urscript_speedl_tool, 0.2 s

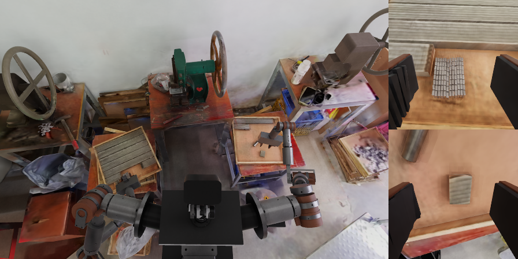R 517 1400 619, -1 100 -1, 97 0 -25, 53. L -459 1416 390, -39 61 69, 87 0 49, 54. Camera 1508, 0 88 47, 100 0 0

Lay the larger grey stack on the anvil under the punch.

speedl(in_tool([0.000, 0.000, 0.000, 0.00, 0.00, 0.00]), a=5) # right
rq_move(72) # right
speedl(in_tool([-0.032, -0.021, 0.052, 0.07, 0.28, -0.04]), a=5) # left
rq_move(73) # left
